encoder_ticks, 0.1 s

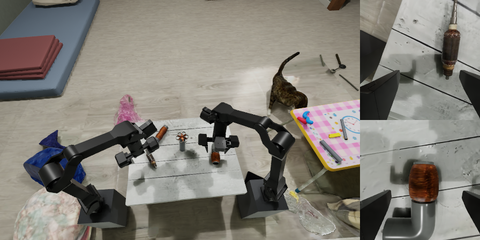R joints 40 110 82 -77 -15 -134, 202 -177 71, -35 4 -94, 13 99 -1, 81. L joints -50 92 70 -69 0 -78, 175 189 102, 0 1 -100, 46 -89 -1, 69. Camera -167 13 902, 56 -2 -83, -6 -100 -1
2499,3303,2986,1175,1882,518,81,1478,3091,2844,1263,2044,1161,69

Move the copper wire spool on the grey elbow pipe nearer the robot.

2500,3304,2959,1202,1883,515,77,1478,3091,2844,1263,2044,1161,70
